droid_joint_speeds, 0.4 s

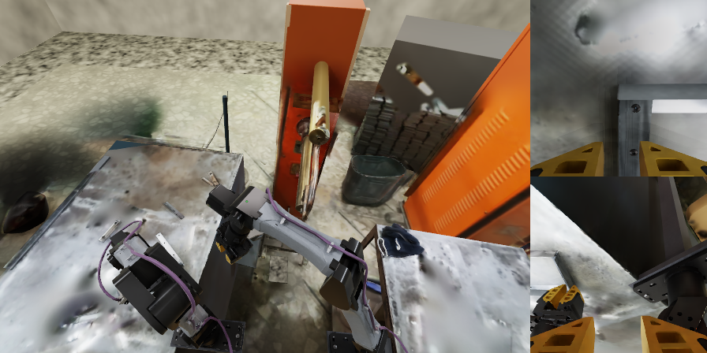R joints 60 122 125 -81 -17 106, 177 189 182, -16 32 -93, -69 -71 -12, 23. L joints 56 87 47 -51 -2 -85, 123 423 26, -4 1 -100, 63 77 -2, 15. Camera -94 67 852, 65 4 -76, 9 -100 2

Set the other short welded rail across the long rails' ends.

[0.00, 0.00, 0.00, 0.00, 0.00, 0.00, 0.75, -0.23, 0.06, 0.38, -0.26, -0.04, 0.18, 0.83]
